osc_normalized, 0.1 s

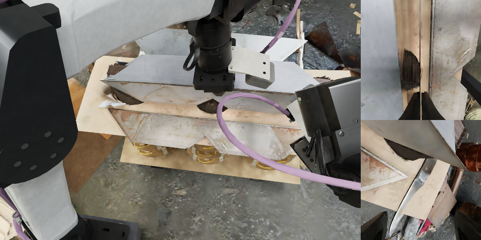R 236 -219 93, 53 -33 -78, 45 -67 59, 63. L 305 -9 97, -7 -14 -99, -100 0 7, 1. Camera 48 -4 542, 38 13 -92, 14 -99 -8

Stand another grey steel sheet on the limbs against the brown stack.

[0.025, -0.018, -0.017, 0.088, 0.004, -0.075, -0.32, 0.000, 0.000, 0.000, 0.000, 0.000, 0.000, 1.00]
